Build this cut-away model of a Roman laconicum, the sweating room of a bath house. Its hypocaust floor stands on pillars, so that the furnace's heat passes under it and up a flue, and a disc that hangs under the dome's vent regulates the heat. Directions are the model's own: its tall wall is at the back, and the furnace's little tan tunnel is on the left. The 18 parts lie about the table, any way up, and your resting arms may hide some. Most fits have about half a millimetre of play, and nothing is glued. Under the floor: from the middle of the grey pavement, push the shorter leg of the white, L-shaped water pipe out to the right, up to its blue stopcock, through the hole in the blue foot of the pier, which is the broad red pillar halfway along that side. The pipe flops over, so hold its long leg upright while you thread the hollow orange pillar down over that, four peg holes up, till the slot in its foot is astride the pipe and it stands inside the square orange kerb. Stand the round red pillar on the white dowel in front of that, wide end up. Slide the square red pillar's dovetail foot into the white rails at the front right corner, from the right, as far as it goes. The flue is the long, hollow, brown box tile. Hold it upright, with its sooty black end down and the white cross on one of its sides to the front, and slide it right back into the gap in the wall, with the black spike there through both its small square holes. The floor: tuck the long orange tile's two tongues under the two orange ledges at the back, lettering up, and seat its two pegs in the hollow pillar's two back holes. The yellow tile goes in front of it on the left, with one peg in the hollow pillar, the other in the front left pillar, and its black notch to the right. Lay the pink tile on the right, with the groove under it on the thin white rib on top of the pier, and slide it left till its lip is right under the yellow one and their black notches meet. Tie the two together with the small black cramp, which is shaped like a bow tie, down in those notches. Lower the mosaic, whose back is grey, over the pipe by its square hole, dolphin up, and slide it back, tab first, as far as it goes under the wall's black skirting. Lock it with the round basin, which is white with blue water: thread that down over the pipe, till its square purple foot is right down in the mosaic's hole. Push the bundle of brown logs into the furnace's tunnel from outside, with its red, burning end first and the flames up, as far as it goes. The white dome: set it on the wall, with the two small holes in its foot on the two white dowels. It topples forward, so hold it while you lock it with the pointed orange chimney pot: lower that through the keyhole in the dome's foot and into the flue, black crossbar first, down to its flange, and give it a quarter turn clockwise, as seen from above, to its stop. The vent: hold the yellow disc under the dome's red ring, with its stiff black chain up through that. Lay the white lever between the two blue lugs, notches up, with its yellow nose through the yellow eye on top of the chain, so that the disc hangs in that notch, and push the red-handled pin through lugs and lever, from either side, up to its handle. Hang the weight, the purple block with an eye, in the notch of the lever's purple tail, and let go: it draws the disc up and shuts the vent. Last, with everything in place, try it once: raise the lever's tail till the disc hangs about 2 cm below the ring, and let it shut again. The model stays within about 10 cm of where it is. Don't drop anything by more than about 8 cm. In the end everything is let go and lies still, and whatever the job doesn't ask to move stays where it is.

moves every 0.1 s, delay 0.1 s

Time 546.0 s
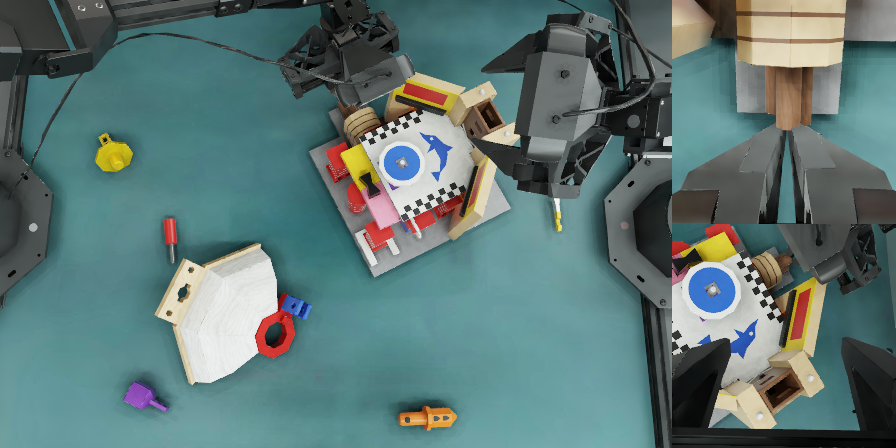C578 R543637311441573535510464593063 L513694338511597479412500453000

R482508490506493496482 L503469501500502496500
R469515478510486493490 L500461506500501497500
R459518469512482491500 L497457511501500496500
R454522461515478491500 L493456512501499496530
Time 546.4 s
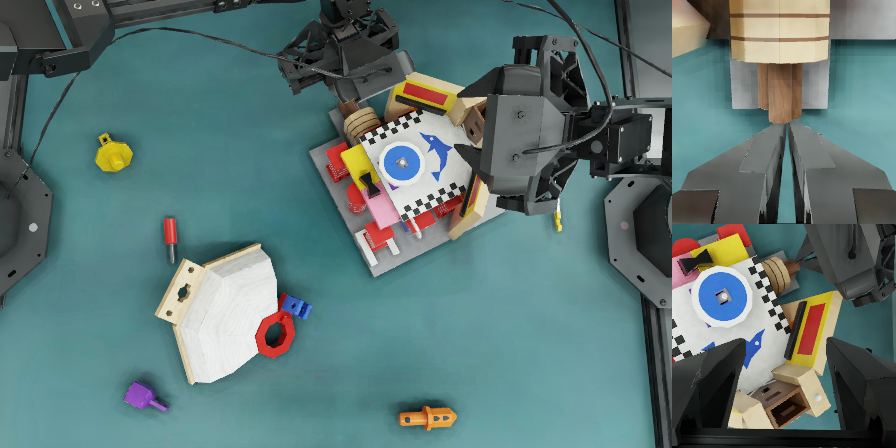C578 R535643306443575535494454589045 L511689338509597477411497454000

R453524456516477491500 L491455511500497497530
R457527452516476492500 L486460497493489499521
R461529450516477492500 L482466483487481501500
R465531448515477493500 L480469469481475502500
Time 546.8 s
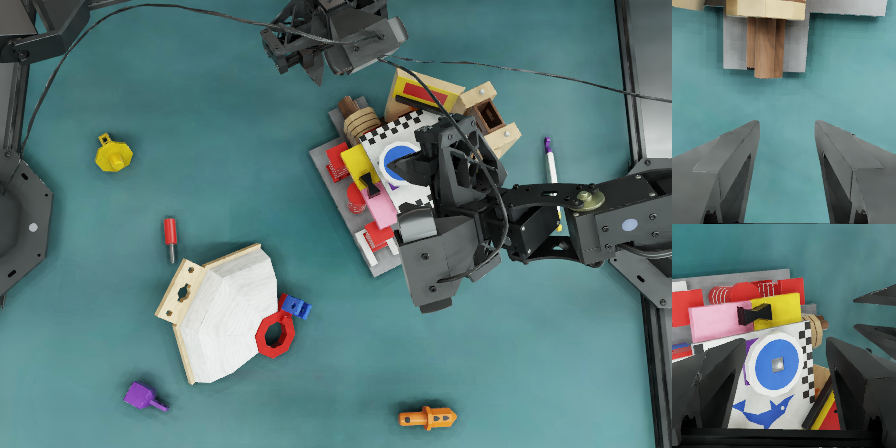C578 R521655290443576533463441572045 L506681338510595471418491444029

R468531446514477494500 L479473463477471504500
R474531446514478495500 L481472460476470505500
R479531447513479496500 L481471460475471506500
R484526453511482497500 L482469462475472507500
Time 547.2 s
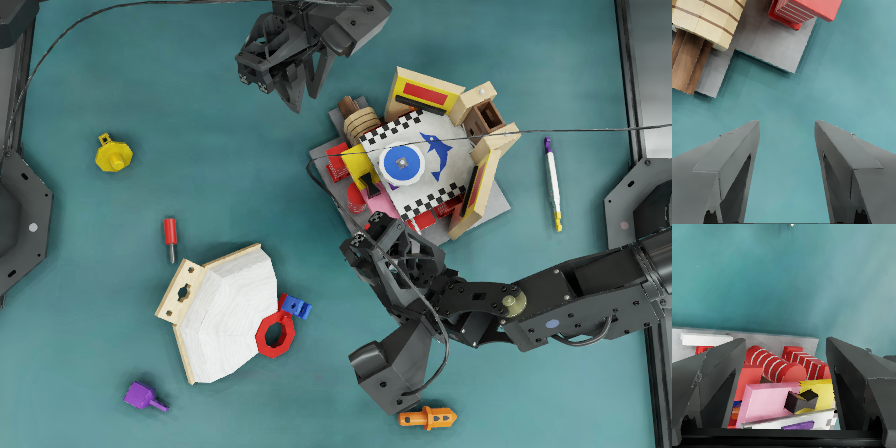C578 R512669272442575530441435548045 L498675325515585450446465424029

R487523460509484498500 L483469463475472508500
R487517473506489499500 L484468465474472509500
R487514483504492500500 L484469466474473509500
R486510494502496501500 L485469467474474510500
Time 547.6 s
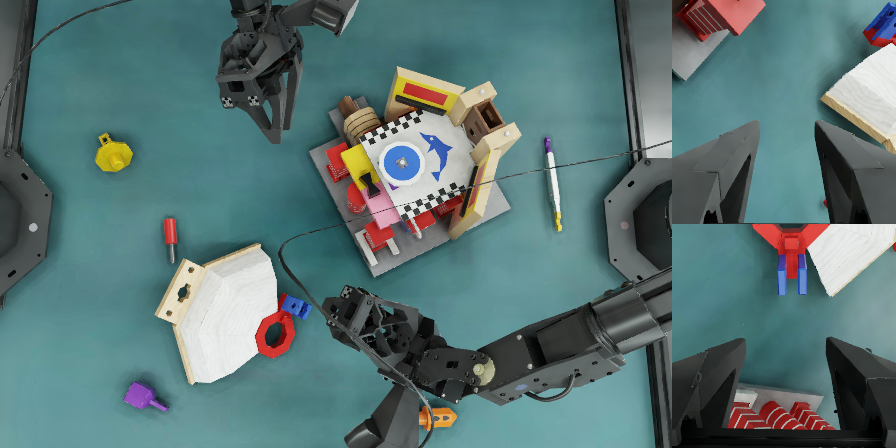C578 R509679262440575528432434532045 L492668313525570433482435426029

R486507498 L485468469473474510500
R490501500 L486469472472475511500
R493496502 L486469474472476512500
R495493502498501502500 L487470477472477512500
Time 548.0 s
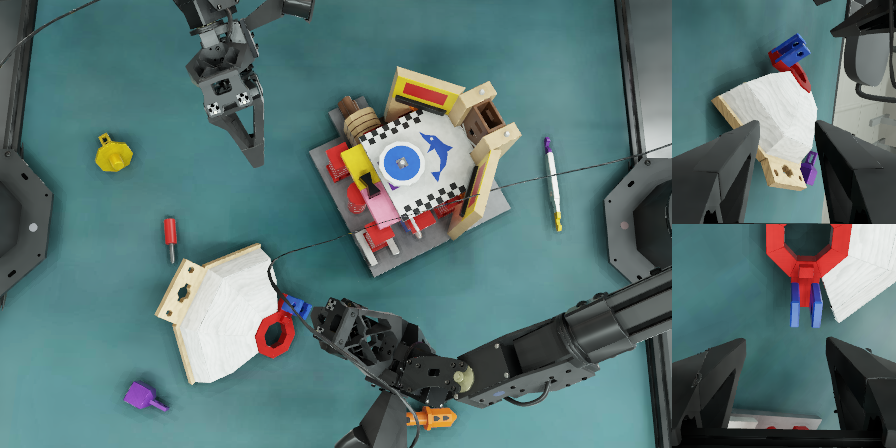C578 R506683261440575527430434529045 L486660303537552423517415451029

R496492501498502502500 L486470477471478512500
R497492501499502502500 L487471480471479512500
R497492500 L488473483471480512500
R497492501 L491478488477484509500
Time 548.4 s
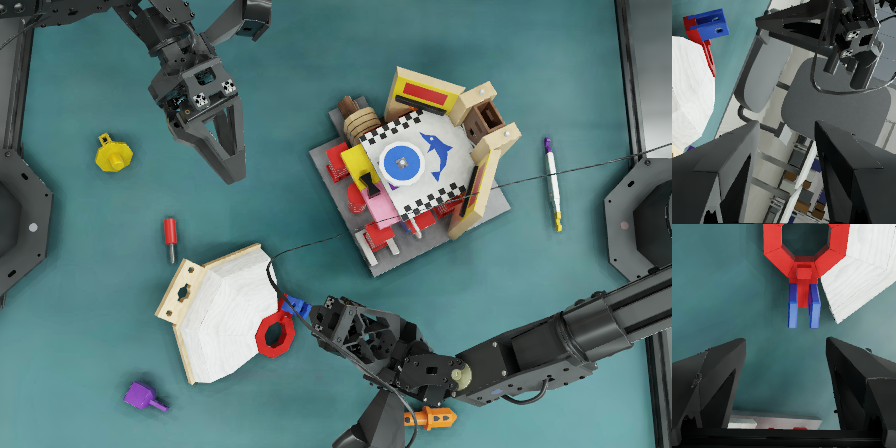C578 R506683262440575527430434529045 L481652296551533420543410491029

R497492500 L493483491482487506500
R497492500 L496488495489493502500
R497492500 L498492498495496499500
R497492500 L499495500
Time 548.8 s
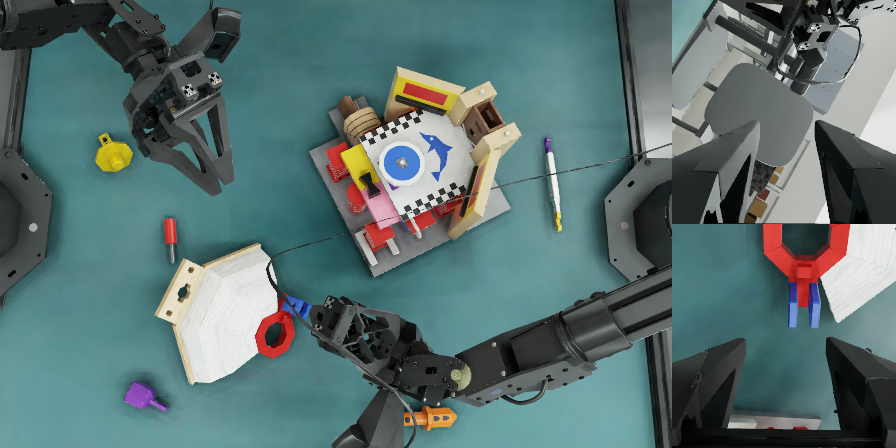C578 R506683262440575527430434529045 L479649293558524422549413509029

R497492500 L500495500
R497491499499501503500 L501495500
R498492501 L500496500
R498492500 L500496500
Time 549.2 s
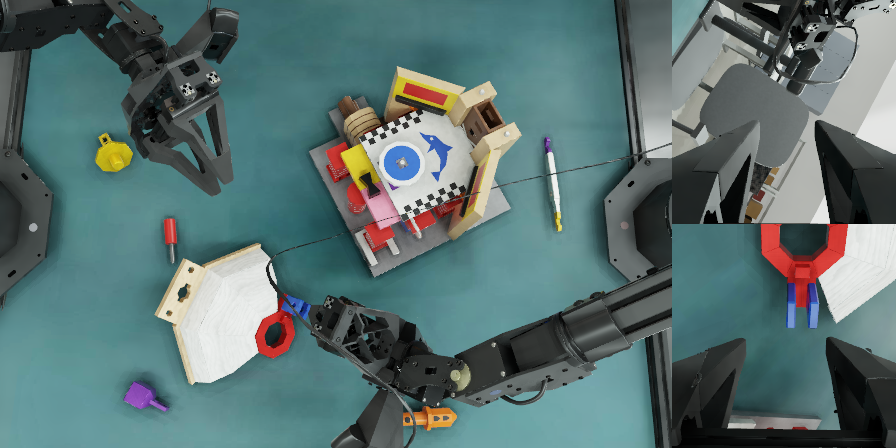C578 R506682262440575528431434529045 L479649293558524422549413509029

R498493500 L500496500
R499494499 L500496500
R499494499 L500496500
R499494499 L500496500
R499494499 L501495500
R499494500 L500496499
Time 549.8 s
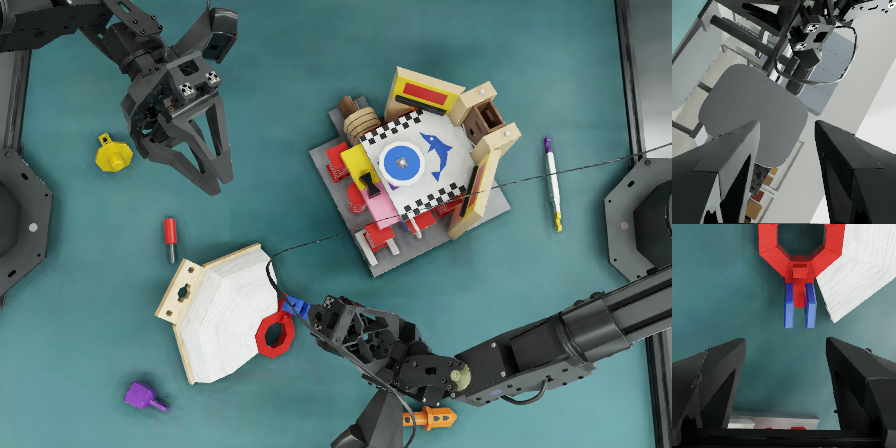C578 R506682262440575528431434530045 L479648293559523422548413510029

R499494499 L500498500
R499495500
R499494500
R499494500
R499494500
R499495500
R499494500
R499495499
R499495500
R499493499
R499495500
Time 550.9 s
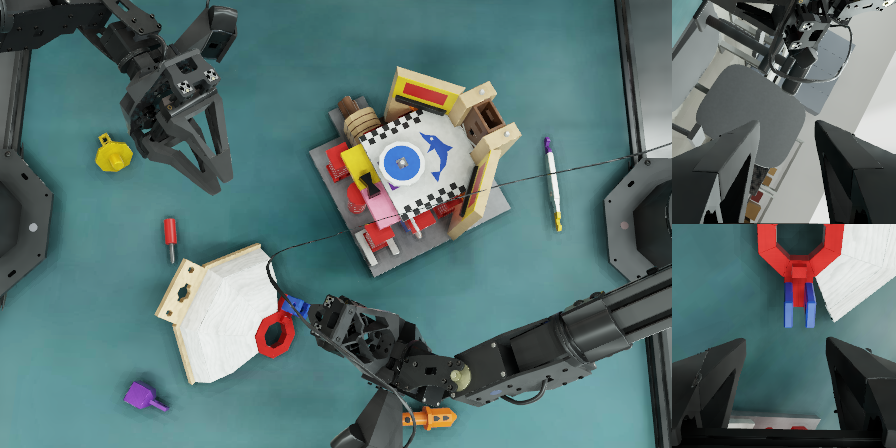C578 R506682262440575528432434530045 L479648293559523422547412510029

R499494499
R492499502498500501500
R485503506
R482506509497500501500
R486508508
R490509506
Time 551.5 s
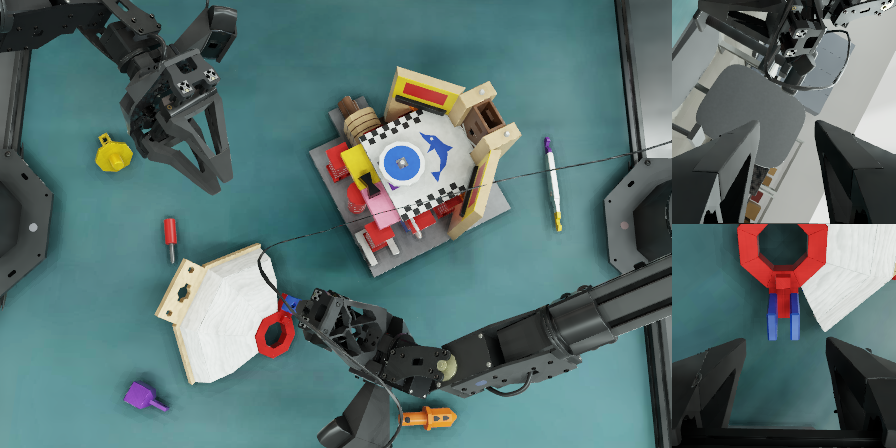C578 R501683264439575526433434533045 L479648293559523422547412510029

R492509502
R493509502
R493509503
R495508504
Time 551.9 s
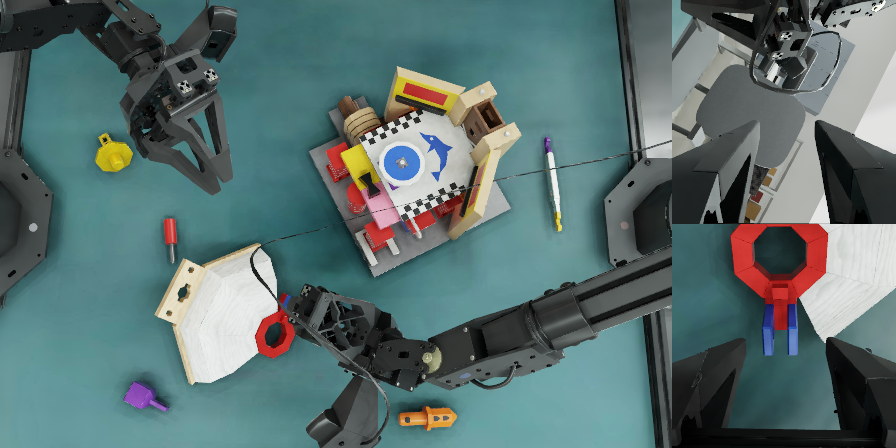C578 R499686264439575525432434532045 L479647293559523422547412510029

R494508504
R494507504
R496507503
R497503502
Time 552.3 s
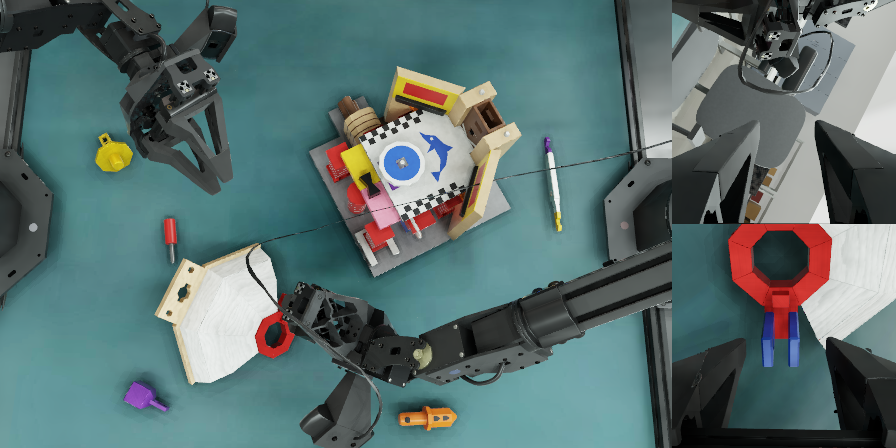C578 R497688265439575525432434532045 L479647293559523422547412510029

R498503502
R499502501
R499501501
R499502501
R499502501
hold
R499502501
R499502501
hold
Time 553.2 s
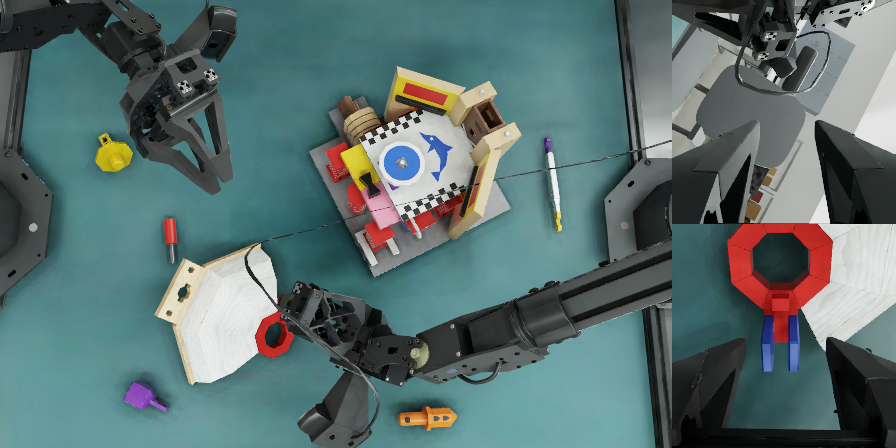C578 R497688265439575525432434532045 L479647293559523422547412510029

hold
hold
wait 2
R500500500500500500460
R500500500500500500460
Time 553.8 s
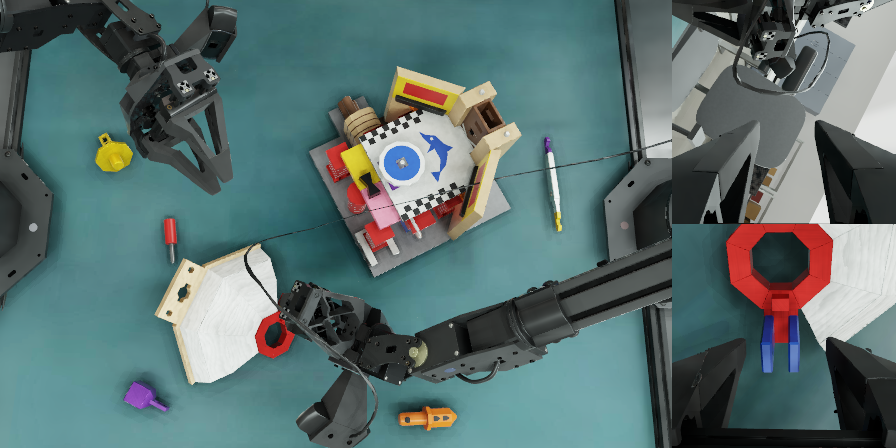C578 R497688265439575525432434532030 L479647293559523422547412510029

R500499500500500500470
R500499500500500500480
R501500500500500500480
R501499501500500500480
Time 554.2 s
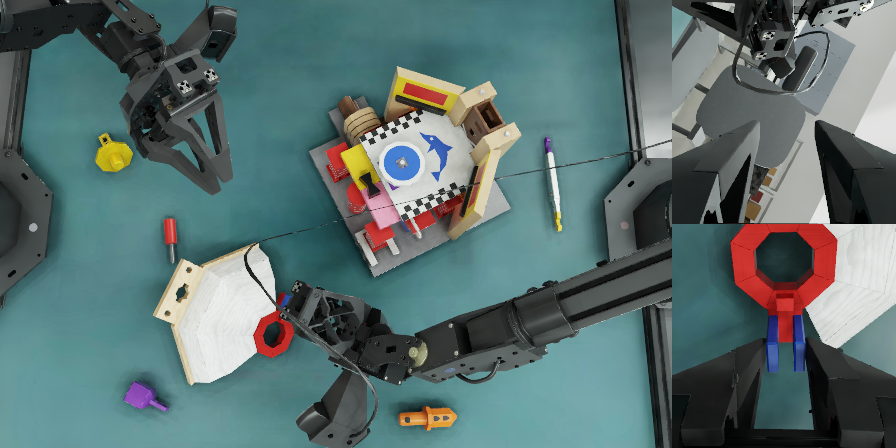C578 R497688265439575525432434532021 L479647293559523422547412510029

R500489501
R501478500
R503468502496504501490
R504458502491508503490
R507457502482515504490
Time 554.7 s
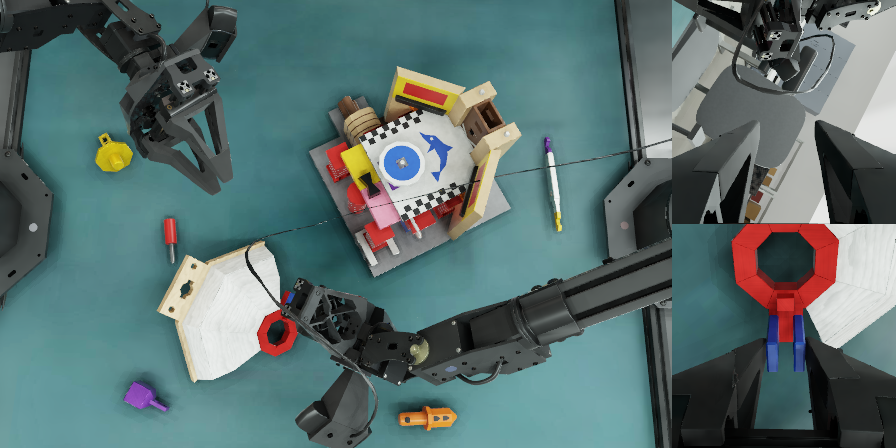C578 R499684266442578525432437538021 L479647293559523422547412510029

R511461503475522505490
R512464501470525506490
R512466498469526506490
R512468494469525505490
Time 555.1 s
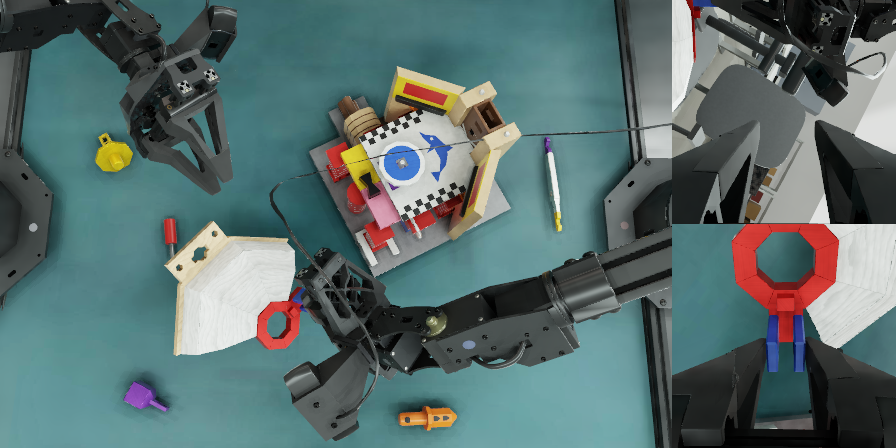C578 R502675266445582516452453574021 L479647293559523422547412510029

R511470492470525504490
R509469488470525504490
R507468486470525504490
R501464483470525504490
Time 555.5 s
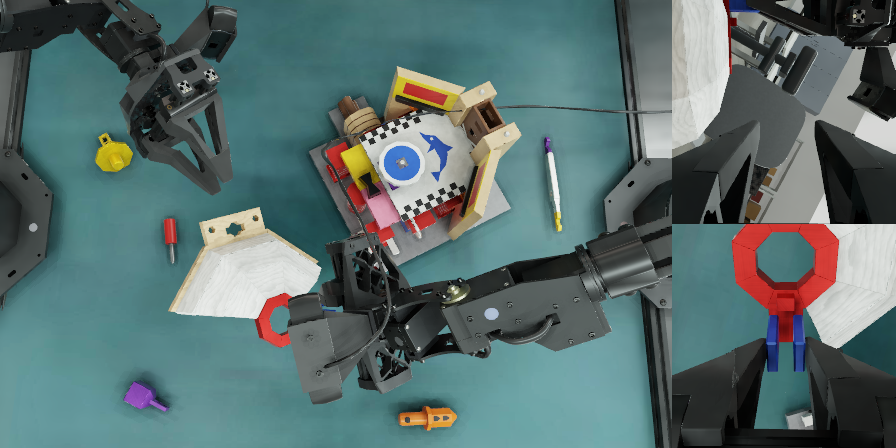C578 R506668262447585505483484597021 L479647293559523422547412510029

R496460481470525504490
R491459480470525504490
R488460479471526504490
R484462480473527503490
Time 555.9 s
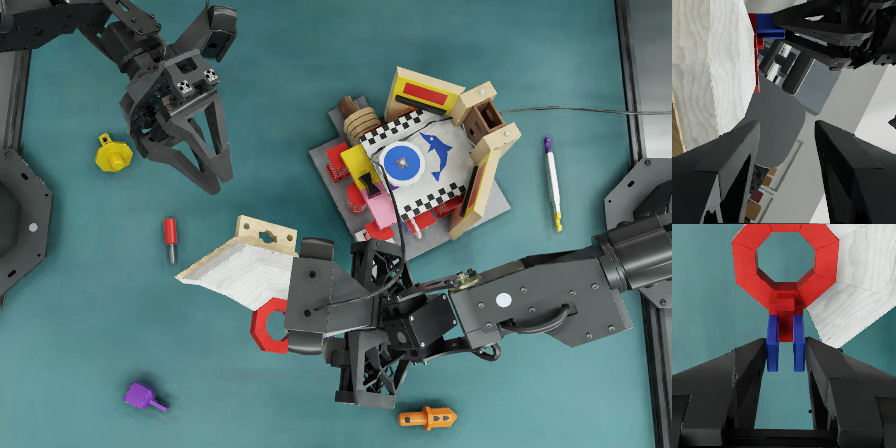C578 R504659256446584493520520596021 L479647293559523422547412510029

R482464480474527501490
R481473486476528499490
R482482490478528497490
R484487500479528495490
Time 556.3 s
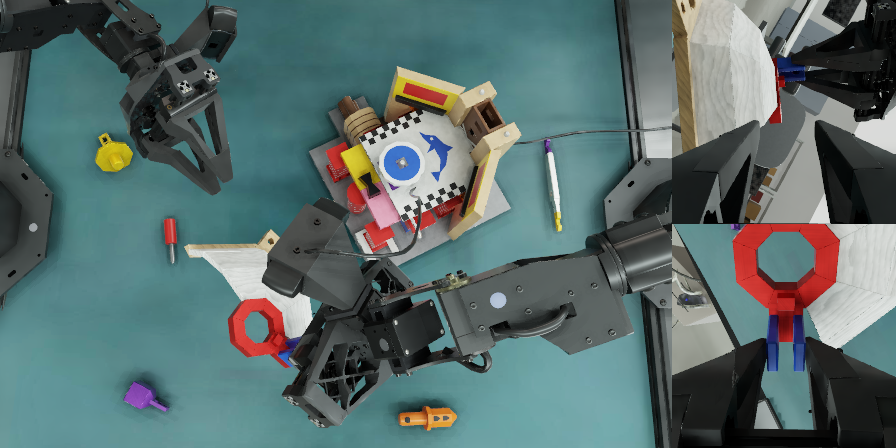C578 R498651251444582490555546570021 L479647293559523422547412510029

R486489508480529494490
R489490518481530494490 L502502494499501501500
R492493525481531493490 L504505488
R497494528482530493490 L507506484499500501500
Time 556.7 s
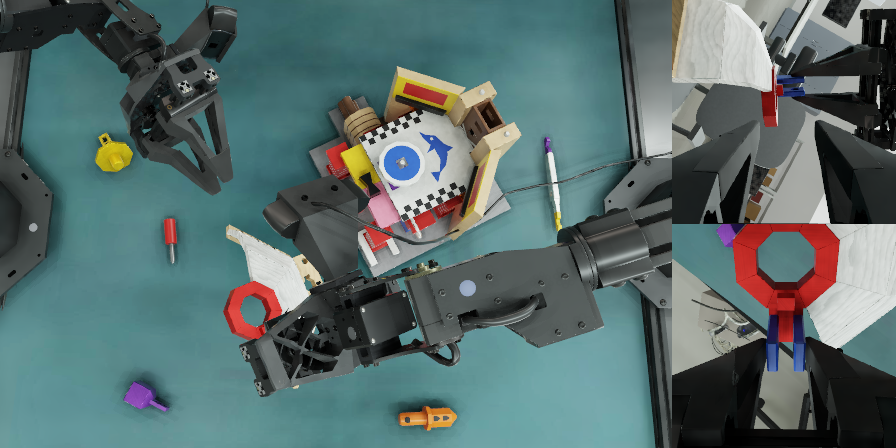C578 R494649255449585490581552528021 L480648293559523423547413511029

R501494529482528493490 L509507481
R502493524485522495490 L510506484
R503492519488517496490 L511505486
R503491510494508499490 L507505491
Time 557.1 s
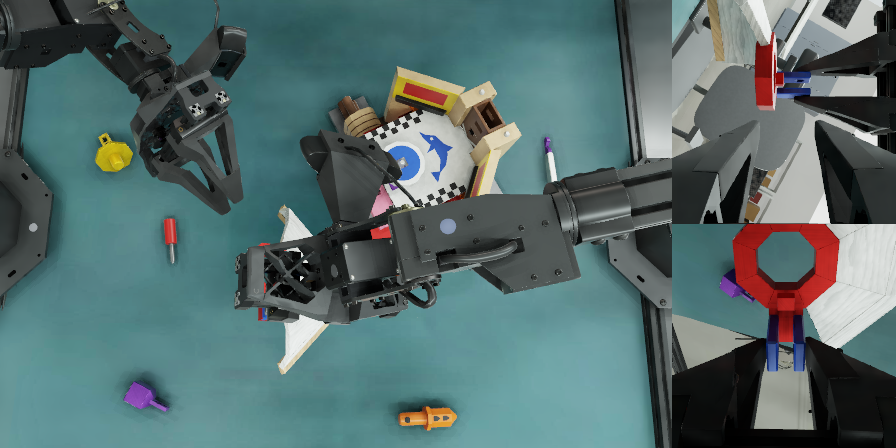C578 R495650265454588489589545490021 L483649288559523423548413511029

R502489503 L504504495
R501489500 L502503498
R502489499 L502503498
R501488498 L502503498
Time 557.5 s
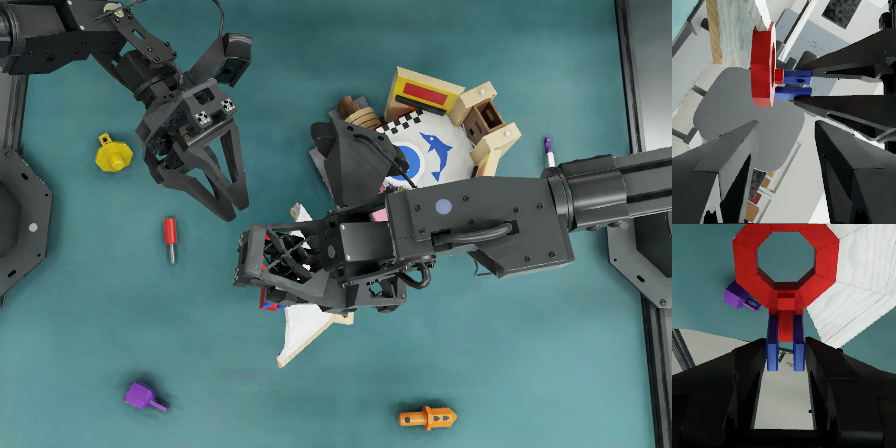C578 R495651266455589489589544486020 L484649287559523423548413511029

R501489499 L501503498
R501489499 L501502498
R501489499 L501502498
R502489499 L501502498
R501489500 L501502498
R501488498 L501502498
R502489499 L501502498
R502489499 L501502498
R501488498 L501502498
R501488498 L501502499
R501489500 L501502498
R501488499501499503490 L501502498
R501489499 L501502499
R501488499501498503490 L501501499
R501489499501498502490 L501502498
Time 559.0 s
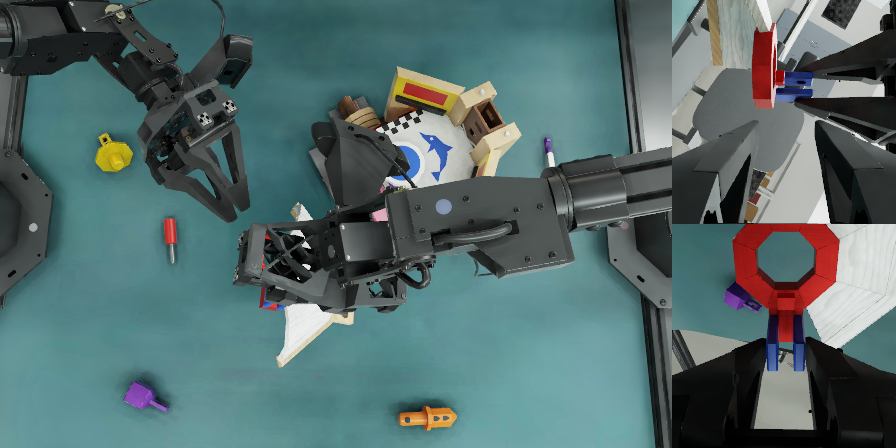C578 R495651266455589489589544486020 L484649287559523423548413511029

R501488499500498503490 L501501498
R501488499501498503490 L501501498
R500488499501498503490 L501501498
R501488498501498503490 L500502498
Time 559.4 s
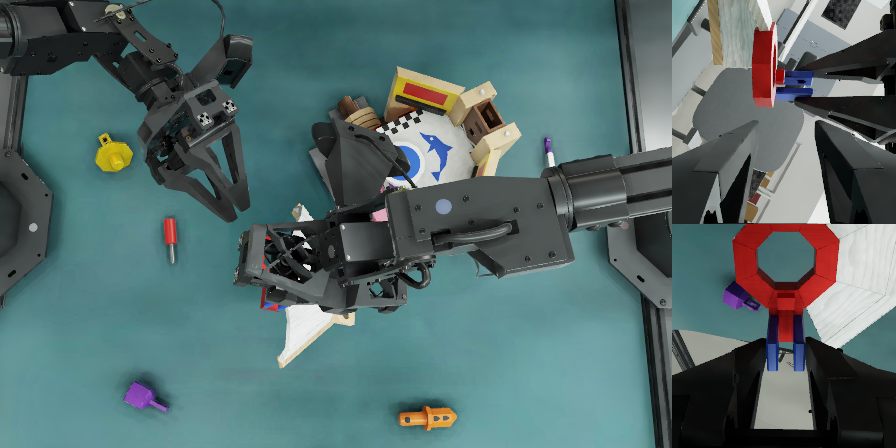C578 R495651266455589489589543486020 L484650286559523422548413511029

R501488499501498503490 L501502499
R500488499501498503490 L500502499
R500489499501498503490 L501501499
R500488499501498503490 L500501499
R501488499501498503490 L500501498
R501488499501498503490 L505508495499502499500
R501488499501498503490 L509514492498502498500
R501488498501498503490 L508513492498502498500
R500489499501498503490 L509510492
R500489499501498503490 L509508493499501498500
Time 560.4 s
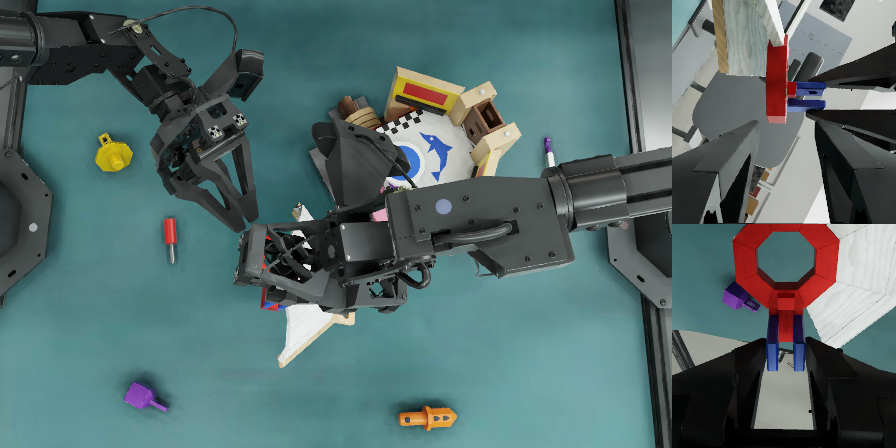C578 R495651266455589489589543486020 L486654284558520421546412512029

R500489499501498503490 L509508492
R501488499501498503490 L507505494
R501488499501498503490 L506502494
R500488499500498503490 L506500494
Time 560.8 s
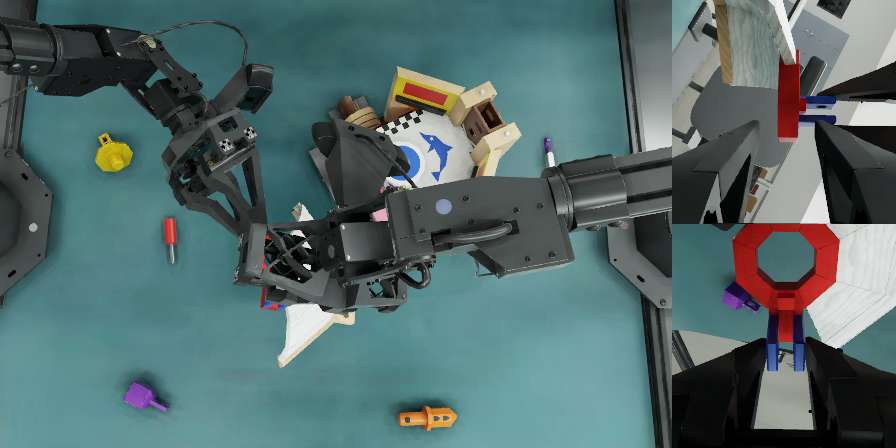C578 R495651266455589489589543486020 L488656282558519421546412512029

R500489499500498503490 L506501493
R501489498501498503490 L506500493
R500489499501499503490 L506500495
R500488499501498503490 L505500495
